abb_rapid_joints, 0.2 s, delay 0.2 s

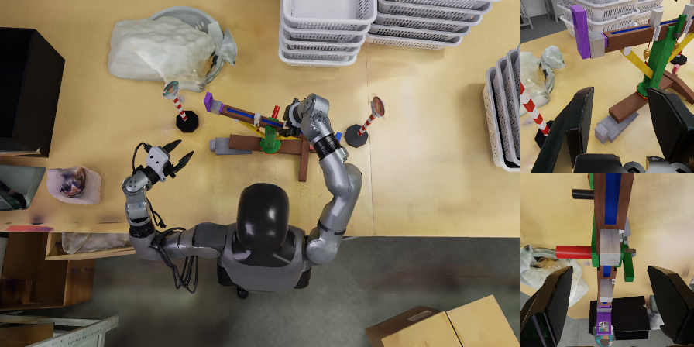R joints -146 -40 117 34 -101 -41 -68, 331 -19 287, 8 37 -92, -98 21 0, 59. L joints 5 62 67 -26 -60 59 -57, 235 244 275, 75 -61 -25, -63 -78 0, 41. Camera -48 9 1340, 21 2 -98, 10 -100 0
T_ROB_R: MoveAbsJ [-146.1,-40.1,116.8,33.5,-101.0,-40.8,-68.5], vmax, fine, tool0;
T_ROB_R: g_MoveTo 59.0;
T_ROB_L: MoveAbsJ [5.3,62.3,67.2,-25.8,-60.3,59.0,-56.7], vmax, fine, tool0;
T_ROB_L: g_MoveTo 41.5;

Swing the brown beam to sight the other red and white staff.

T_ROB_R: MoveAbsJ [-160.7,-46.3,119.7,23.5,-81.6,-51.5,-53.1], vmax, fine, tool0;
T_ROB_R: g_MoveTo 59.8;
T_ROB_L: g_MoveTo 41.6;
